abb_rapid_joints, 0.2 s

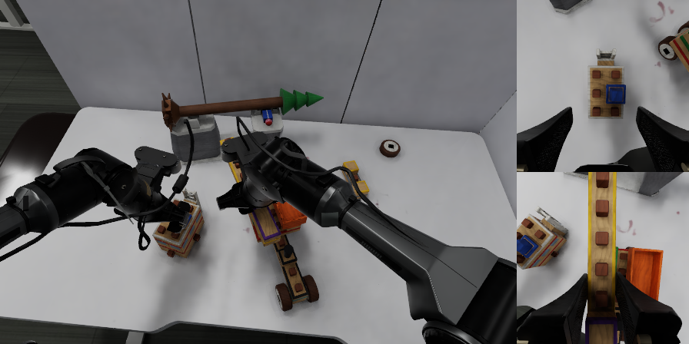R joints 52 113 -96 -9 59 25, 321 34 169, 31 18 -93, 47 -88 -1, 31. L joints -22 82 -52 3 49 -11, 280 205 139, 24 -6 -97, -21 -98 0, 82. Camera 13 -10 697, 57 6 -82, 11 -99 0
T_ROB_R: MoveAbsJ [51.7,113.3,-95.5,-8.9,59.0,25.3], vmax, fine, tool0;
T_ROB_R: g_MoveTo 31.2;
T_ROB_L: MoveAbsJ [-21.7,81.9,-52.3,3.3,49.3,-11.1], vmax, fine, tool0;
T_ROB_L: g_MoveTo 81.6;

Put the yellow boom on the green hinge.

T_ROB_R: MoveAbsJ [51.0,114.8,-96.0,-11.0,58.2,28.0], vmax, fine, tool0;
T_ROB_R: g_MoveTo 0.0;
T_ROB_L: MoveAbsJ [-21.5,84.4,-50.3,3.2,44.3,-10.3], vmax, fine, tool0;
T_ROB_L: g_MoveTo 82.2;
